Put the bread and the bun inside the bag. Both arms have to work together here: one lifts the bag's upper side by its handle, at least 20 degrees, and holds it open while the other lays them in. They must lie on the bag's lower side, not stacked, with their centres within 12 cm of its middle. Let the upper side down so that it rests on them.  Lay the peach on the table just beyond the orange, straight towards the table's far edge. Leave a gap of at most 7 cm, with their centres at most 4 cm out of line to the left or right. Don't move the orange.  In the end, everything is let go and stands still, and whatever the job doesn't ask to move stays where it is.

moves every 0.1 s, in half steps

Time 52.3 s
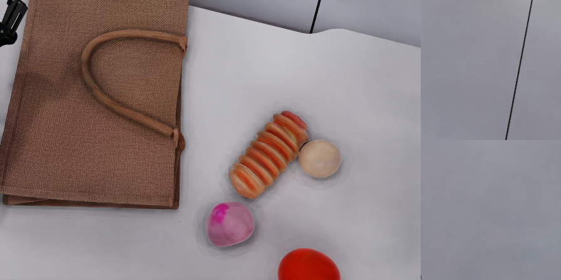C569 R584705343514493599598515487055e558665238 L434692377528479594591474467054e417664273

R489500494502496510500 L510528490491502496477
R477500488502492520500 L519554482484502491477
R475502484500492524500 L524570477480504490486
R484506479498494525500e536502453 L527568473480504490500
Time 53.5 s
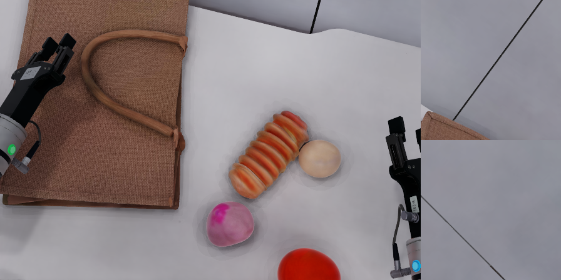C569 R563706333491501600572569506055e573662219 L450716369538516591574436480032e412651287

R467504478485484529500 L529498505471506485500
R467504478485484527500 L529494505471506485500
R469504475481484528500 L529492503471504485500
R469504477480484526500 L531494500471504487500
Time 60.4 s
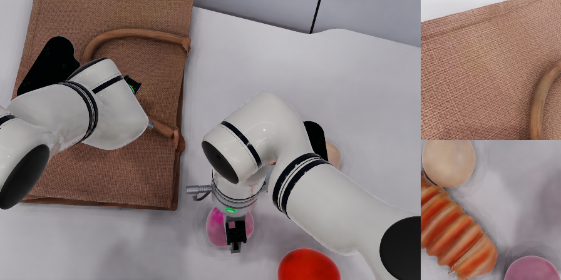C569 R508738310499600502512502401051e542631273 L468742355492593536551473581006e459623295

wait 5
R504474499 L500490502500502512494
R506448499 L498478502501504526494
R527430511500484500490 L500456502502504530494
R546422516502470500490 L502442502501504526494
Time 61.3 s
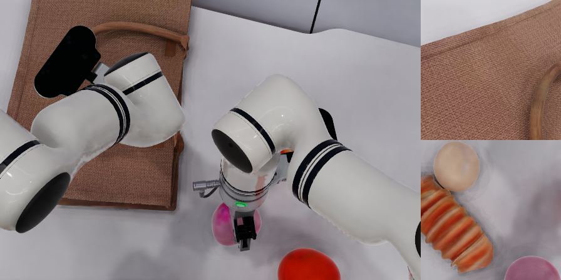C569 R512728309499600501521501402051e547626274 L467735355477590537556481581006e463625292

R566448518502472500490 L499434508502504520494
R572476517502472500490 L498434511503502516494
R550492507500484500490 L498454509502502510494
R546498506500484500490 L496458509501502506494
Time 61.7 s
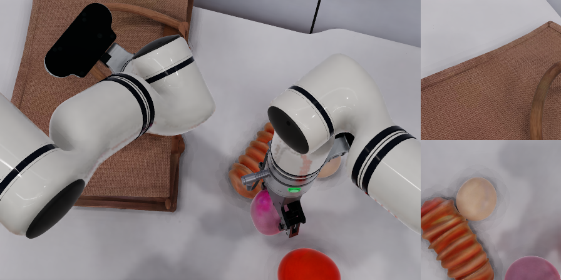C569 R524723312499600501539502408051e556622273 L466725356469587537559487580006e467620290

R557504510500478502490 L489450508501500506494
R555504510500484502490 L492450512503500506494
R553512511500484500490 L488446512
R553522511500478500490 L484438511
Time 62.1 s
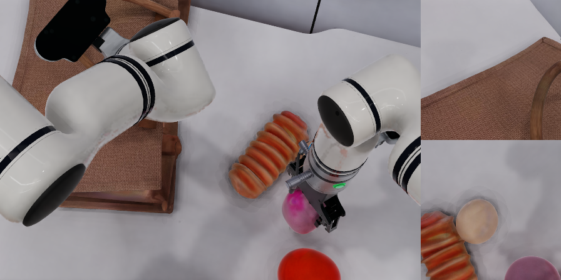C569 R536726313499600501554501416051e561623271 L463715356466586538559489580006e468611290

R546540508502480500490 L476428515502500498494
R531552504500480502490 L475430517503498493494
R510534500498488502490 L484456513503498493494
R498520498 L486462511503500493494
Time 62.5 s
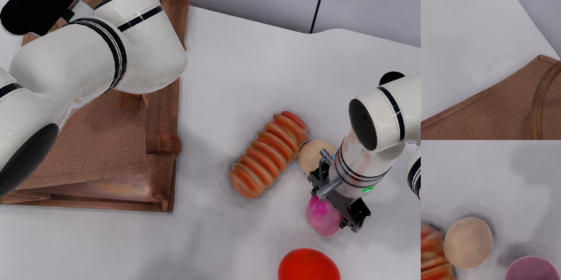C569 R542733314499600501563501422051e561628269 L459705358468587538559487580006e465598291

R490516502 L479462510501500494494
R494518501 L476460513
R494510501 L487476508
R494502501502500500514 L489482506501500496494e479474506
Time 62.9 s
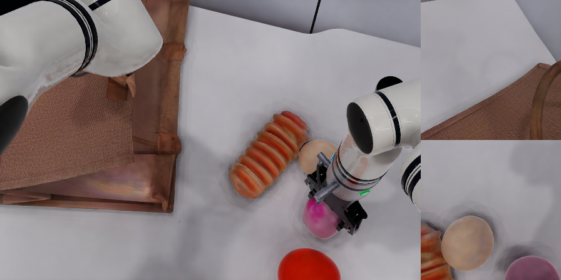C569 R542736314498600501563502422051e560630269 L455700359470588538558486580006e463592292

R496500501 L487482506501500494494e475472507
R498498502 L481480510501498494494
R501498504 L487484506
R499498504 L489486506501500496494
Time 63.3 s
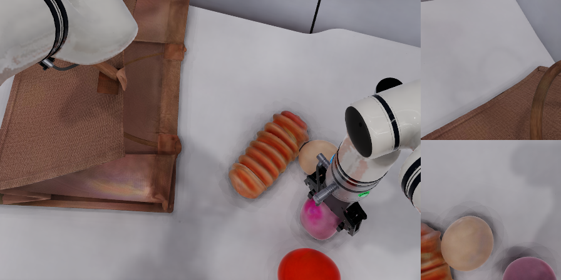C569 R542736314499600501563502422053e561630269 L452697359473589537557484580007e458587293

R496498503 L491486506
R496498503 L489484506501500496494
R496498501 L489486506
L493490505
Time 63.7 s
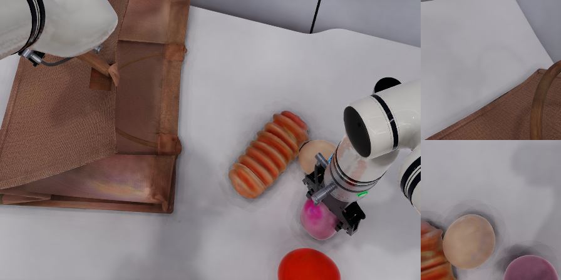C569 R541736314499600501563502422053e561630269 L450695359475589537557482580006e456584293

L499494504
L501496504
L501498504
L501498504
L501498504
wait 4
R500474500
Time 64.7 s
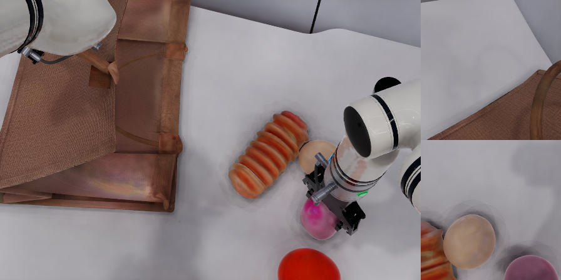C569 R541735314499600502563502422053e561629269 L450695360475589538557482580006e456584293

R500446500
R503448504504486499500
R505464503508474499500
R506476501510468498500
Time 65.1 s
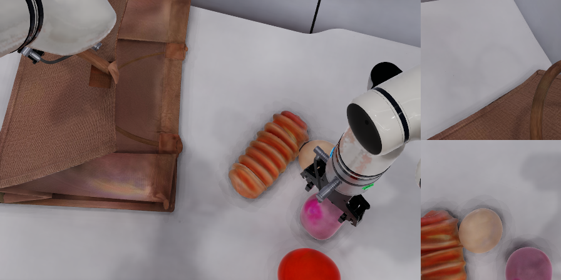C569 R540727315498600504570504429053e566623269 L450695360475589538557482580006e456584293

R508482501509466496500
R508484501509466496500
R506484501510464498500
R510486500511464496500
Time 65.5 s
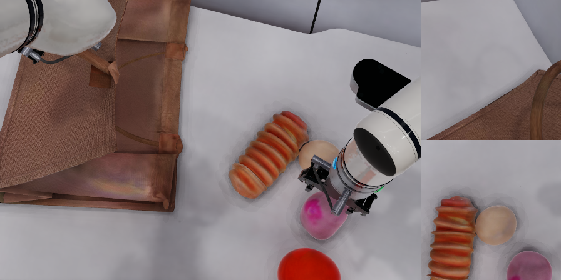C569 R541723315498599511587507451053e571620267 L450695360475589538557482580006e456584293

R513488502511466496500
R513490504510466498500
R515492503509466496500
R515494503509466496500
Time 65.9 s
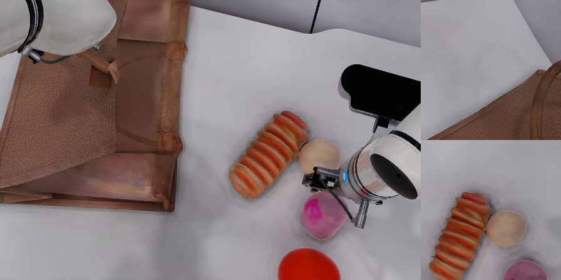C569 R542720316496598520598508481053e577617263 L450695360475589538557482580006e456584293

R513494506510466498500
R517496505510466498500
R517496505512466498500
R518496507511468496500
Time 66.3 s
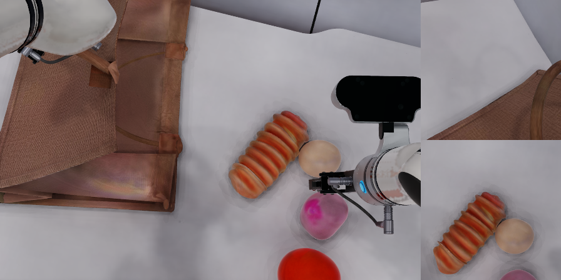C569 R545718318492596527599506509053e581616260 L450695360475589538557482580006e456584293

R520498507509466496500
R513500504504482499500
R513500502504488499500
R511498504508476499500
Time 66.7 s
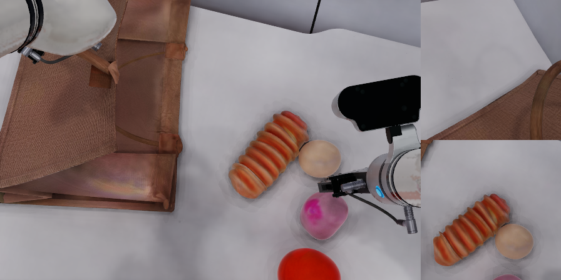C569 R547718320488595530596503528053e584616257 L450695360475589538557482580006e456584293

R511500504506480499500
R513500504506480499500
R511496506508474499500
R515498503504482499500
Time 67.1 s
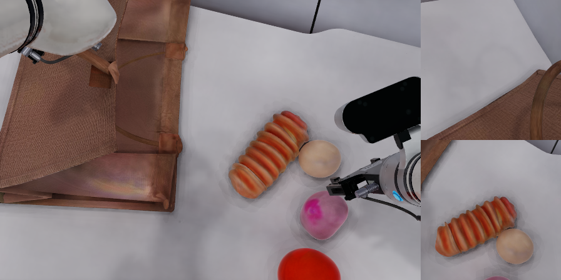C569 R549717321484593532589500545053e587616254 L450695360475589538557482580006e456584293

R508502501
R502502498
R501502496
R502502498
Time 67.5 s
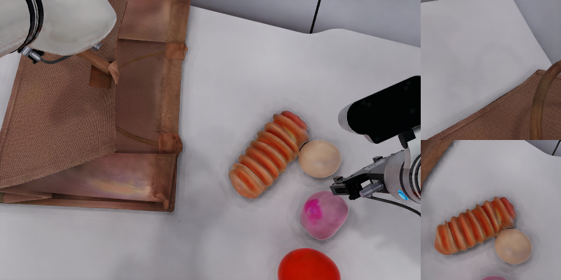C569 R549717321484593532589500546053e587616254 L450695360475589538557482580006e456584293

R502504498
hold
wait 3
R487520519502500502500
R477540539505498503500
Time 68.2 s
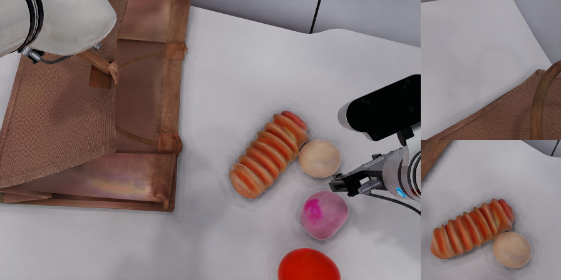C569 R549720324483593533589499546053e586618255 L450695360475589538557482580006e456584293

R476534527
R472534525503500504500
R472540538505498503500
R475532529
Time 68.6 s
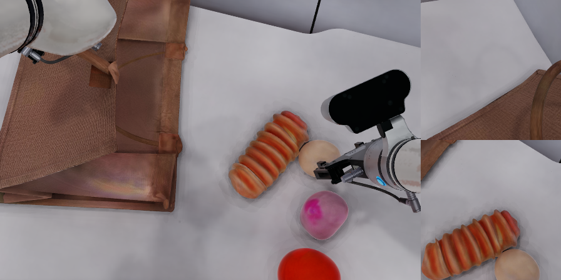C569 R545727330482592535588500547053e580626258 L450695360475589538557482580006e456584293

R477530519503500504500
R483532519
R486532513
R487528506500498502500
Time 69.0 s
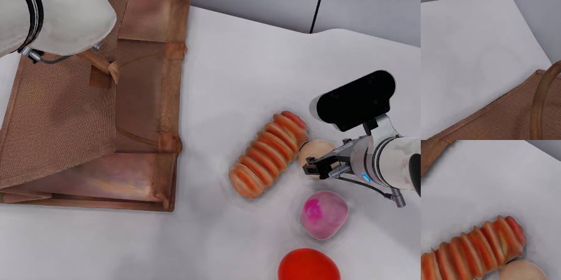C569 R543733334481591537588500547053e576631260 L450695360475589538557482580006e456584293

R489524504
R494522501500502502500
R494516503
R496512503502500502500
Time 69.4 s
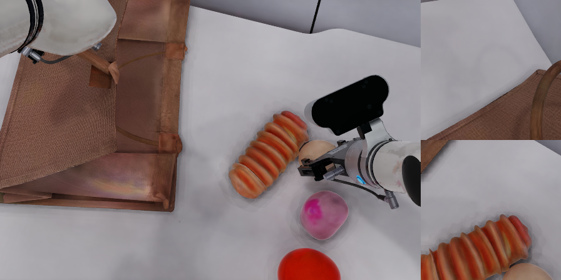C569 R542737335480590538588500547053e573635260 L450695360475589538557482580006e456584293

R496512503
R498514500
R496514501
R498510500
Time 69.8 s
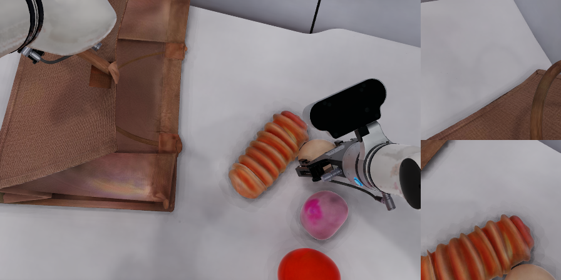C569 R541739335480590538588500547053e572637260 L450695360475589538557482580006e456584293

R500506498498500500460
R500504498498500500460
R499502496498500500460
R499502496
